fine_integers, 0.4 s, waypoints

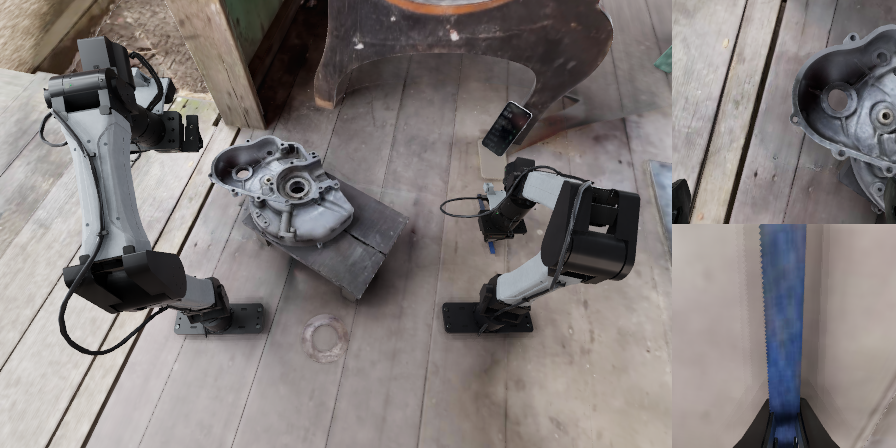R 210 -361 13, -1 0 -100, 1 -100 0, 12. L 271 357 312, 46 -1 -89, 2 -100 2, 98. Camera -198 40 850, 47 0 -88, 0 -100 0
20984,-36136,1303,-31415,-176,96,1204,27147,35699,31234,30346,381,7381,9820

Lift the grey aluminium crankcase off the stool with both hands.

21007,-35830,2159,-31362,-47,48,3153,28078,35469,29634,30140,-249,7699,3577
